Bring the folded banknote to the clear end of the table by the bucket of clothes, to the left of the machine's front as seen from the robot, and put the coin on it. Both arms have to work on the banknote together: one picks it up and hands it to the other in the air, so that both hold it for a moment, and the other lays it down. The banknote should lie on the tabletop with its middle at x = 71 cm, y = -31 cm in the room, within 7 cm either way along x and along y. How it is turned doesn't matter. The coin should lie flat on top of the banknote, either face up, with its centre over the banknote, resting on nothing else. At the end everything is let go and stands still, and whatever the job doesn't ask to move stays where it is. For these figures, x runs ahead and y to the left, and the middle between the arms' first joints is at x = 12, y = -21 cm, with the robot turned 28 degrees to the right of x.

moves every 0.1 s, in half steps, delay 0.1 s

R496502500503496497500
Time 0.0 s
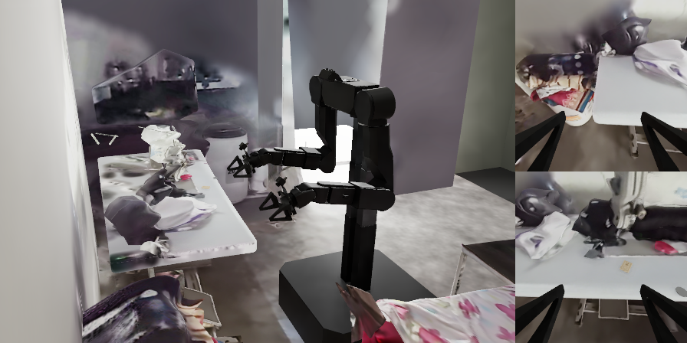C520 R470679731412536468466501594099e579676783 L508678622412535466465502594099e625676654

R492508499507492492500
R478508502516486487495
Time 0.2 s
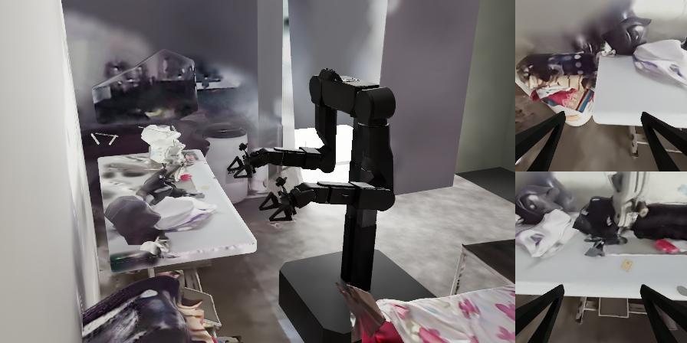C520 R470680730414539467464501593099e578676784 L508678622412535466465502594099e625676654

R467510507521480482495
R463512508523478483494
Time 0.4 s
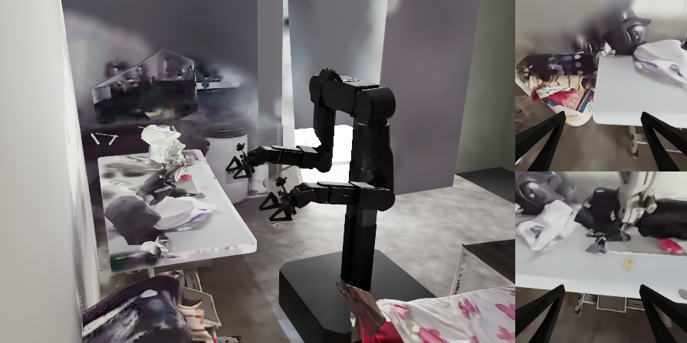C520 R468680730420548464457496590094e572675787 L508678622412535466465502594099e625676654

R465516508524480481500
R468522505525478479495
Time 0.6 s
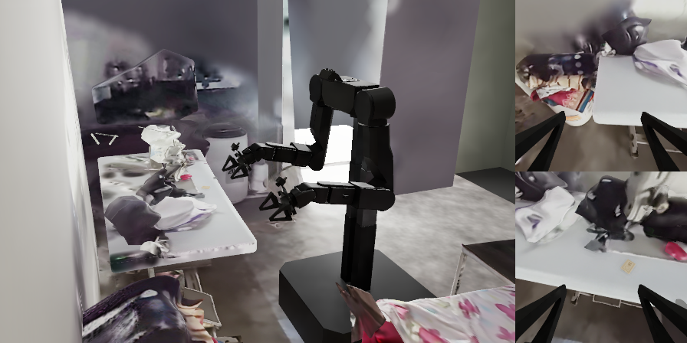C520 R465681731425554463451492587092e566674790 L508678622412535466465502594099e625676654

R468518505524478481500
R466520511525480479495
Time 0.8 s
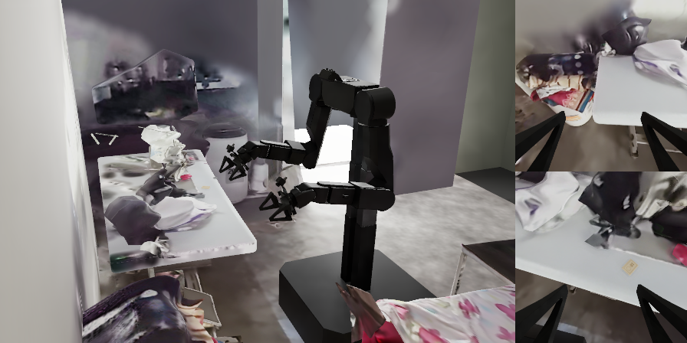C520 R463683731432562461443489582089e558671793 L508678622412535466465502594099e625676654

R467520509523480479500
R465520508525478479495
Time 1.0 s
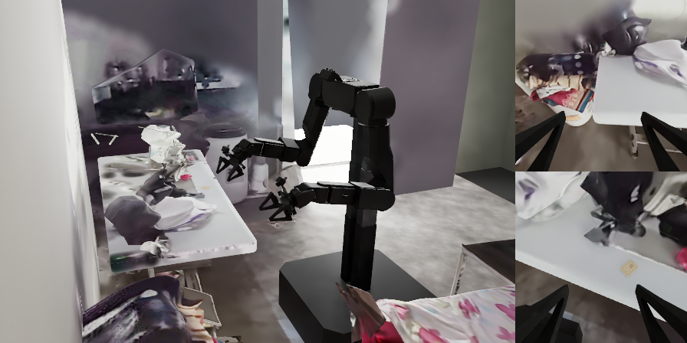C520 R459685732442572462434486574085e549667795 L508678622412535466465502594099e625676654

R464522510525478479500
R464522512525480477495
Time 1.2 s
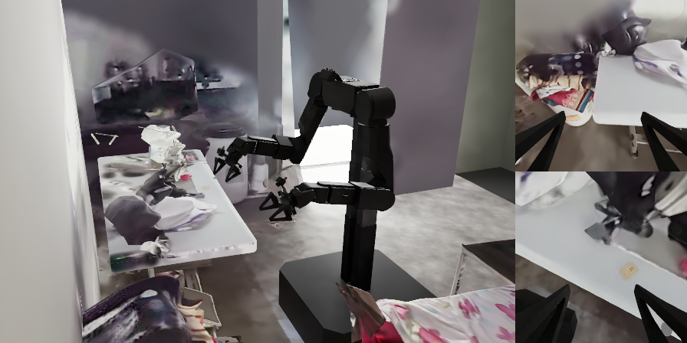C520 R457686732449578464429485568083e543665796 L508678622412535466465502594099e625676654

R465524513525480477500
R467522509523480479495
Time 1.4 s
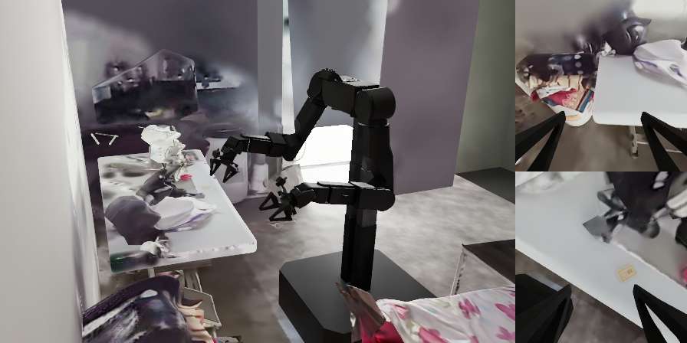C520 R454687732458584467422484561079e535661796 L508678622412535466465502594099e625676654

R467524513525482477500
R467524513526480476495
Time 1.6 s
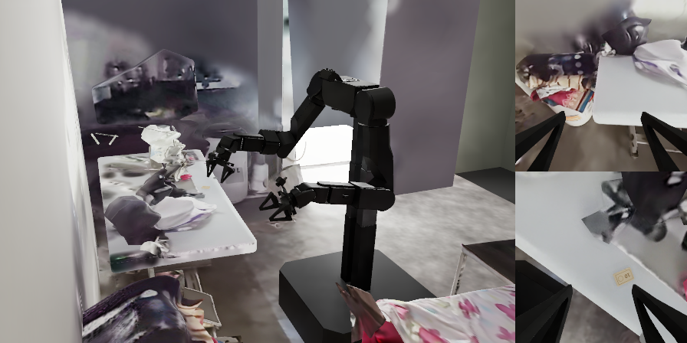C520 R450689733468591473415485551075e526655795 L508678622412535466465502594099e625676654

R468522512524480477500
R467522515525482477495
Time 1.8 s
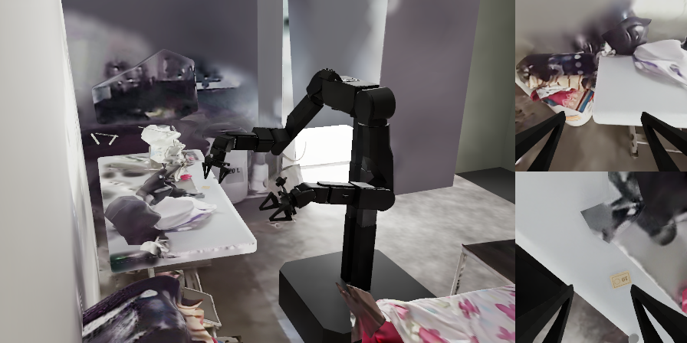C520 R447690733477595479410487541072e519650792 L508678622412535466465502594099e625676654

R473524516523486479500e432438477
R482520508514492484500e451450484
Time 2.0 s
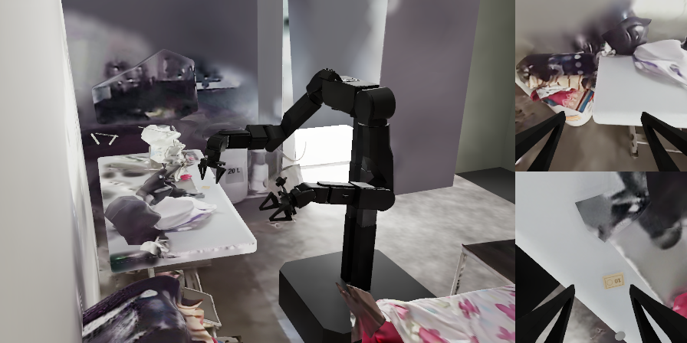C520 R444692734485598485407491535069e512645790 L508678622412535466465502594099e625676654

R486518514516490487500
R489518513514492486500
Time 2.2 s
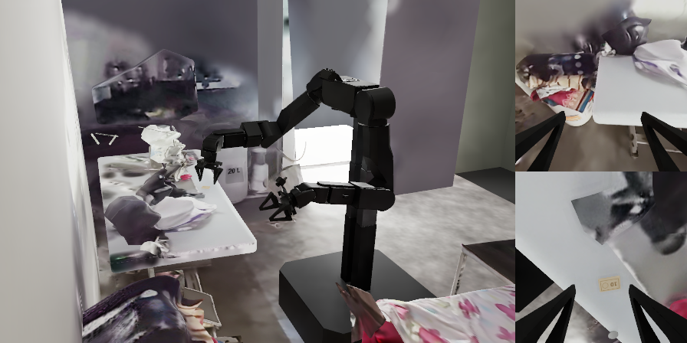C520 R443693735489599490405492530069e508640788 L508678622412535466465502594099e625676654

R487514506511494487500
R487510500511492489500
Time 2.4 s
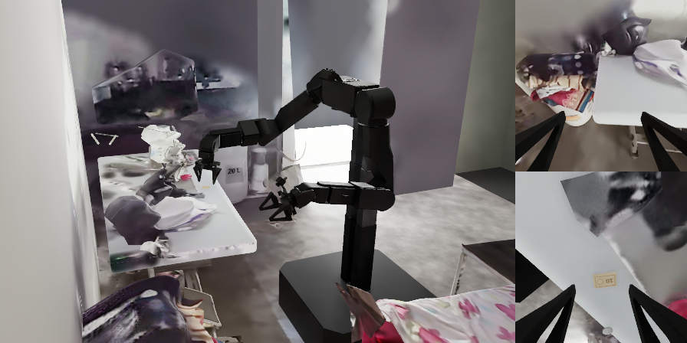C520 R441693738493600494404495528069e505637787 L508678622412535466465502594099e625676654

R496512492507494492500
R500512483505494491500e474472471
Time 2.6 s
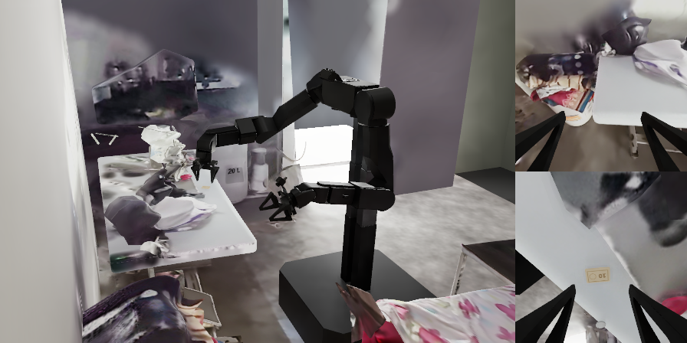C520 R439693740494600498404495527069e503634785 L508678622412535466465502594099e625676654

R499514485506490489500e470464465
R495506492507494492500
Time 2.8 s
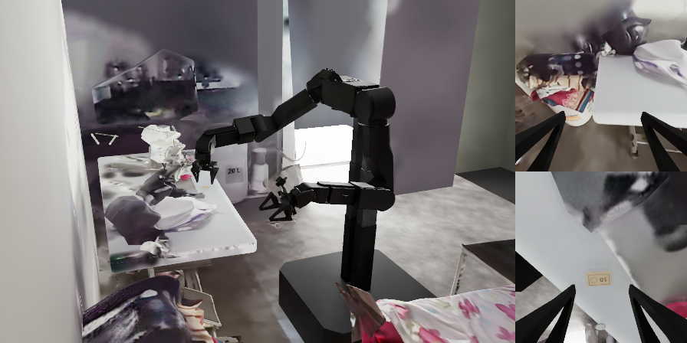C520 R440695739498600500402498522069e500631783 L508678622412535466465502594099e625676654

R498502489
R507508486
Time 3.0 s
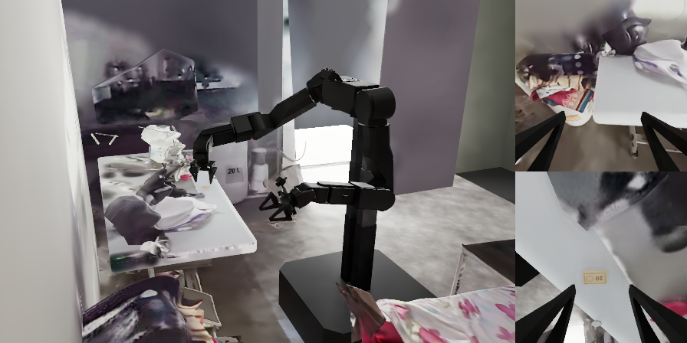C520 R438694739498600501403498523069e499629781 L508678622412535466465502594099e625676654

R507508486
R507508486
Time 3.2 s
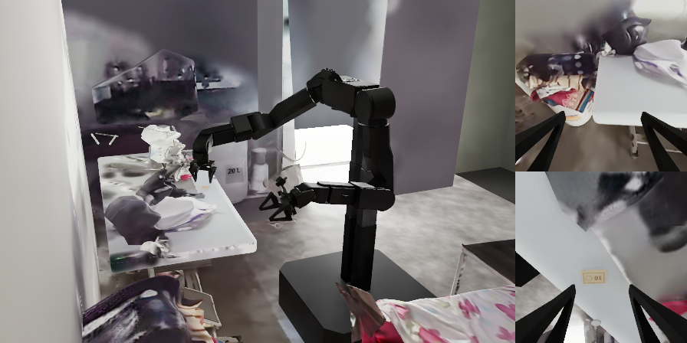C520 R438694739499600501403498523069e499629781 L508678622412535466465502594099e625676654

R507508486
R507506488
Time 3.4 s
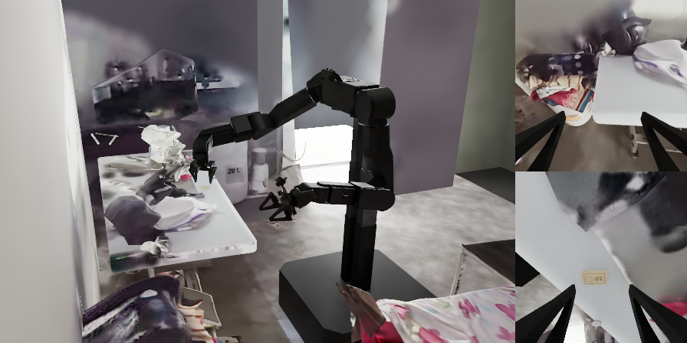C520 R438694738499600501403499523069e499629781 L508678622412535466465502594099e625676654

R505504493
hold
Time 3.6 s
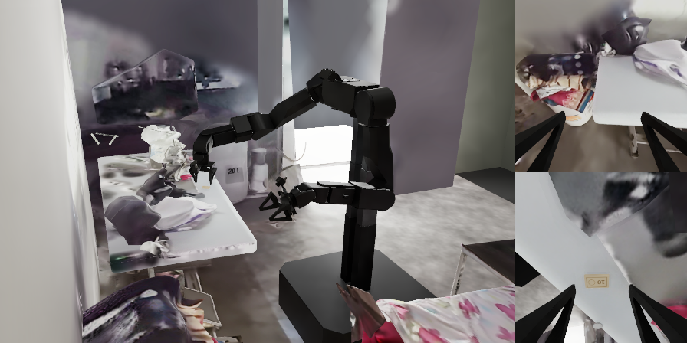C520 R438695737499600501403499523069e499629780 L508678622412535466465502594099e625676654

hold
hold
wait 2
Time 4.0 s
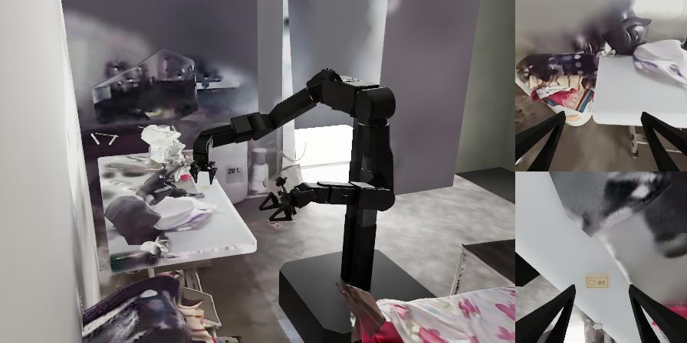C520 R439695738500600501403500523069e499629780 L508678622412535466465502594099e625676654

hold
hold
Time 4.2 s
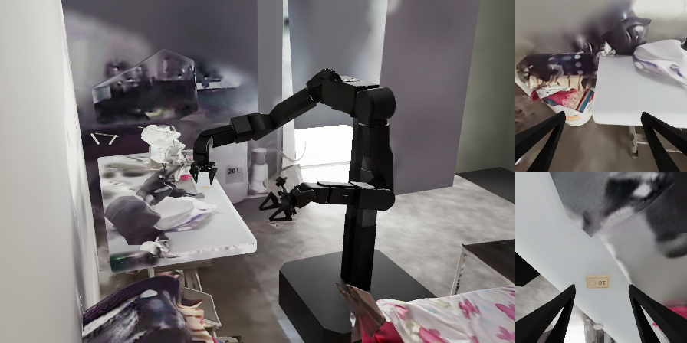C520 R439695738500600501403500523069e499629780 L508678622412535466465502594099e625676654

hold
R501502498
R503506497500498500500
R507514494
R508520495500496500500
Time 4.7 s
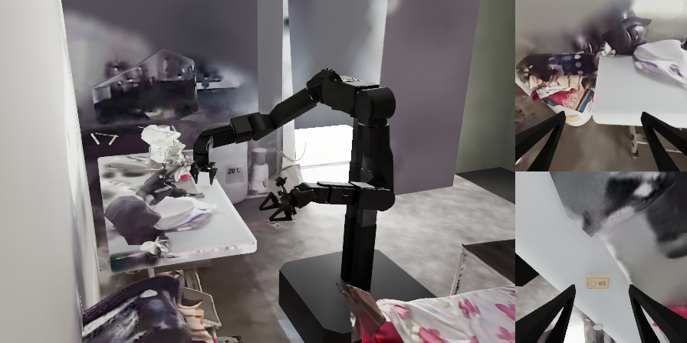C520 R439696737499600501403499522069e499629780 L508678622412535466465502594099e625676654

R508518496
R506516500
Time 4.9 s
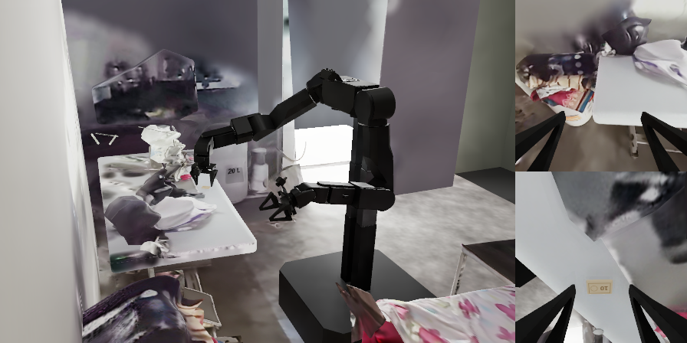C520 R440698736499600500402499521069e499630779 L508678622412535466465502594099e625676654

R504516501
R504518501
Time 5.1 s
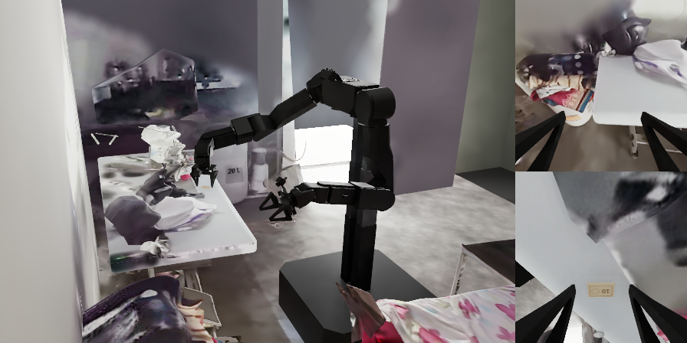C520 R440698736499600500402499520069e499630779 L508678622412535466465502594099e625676654

R504518501
R503514503
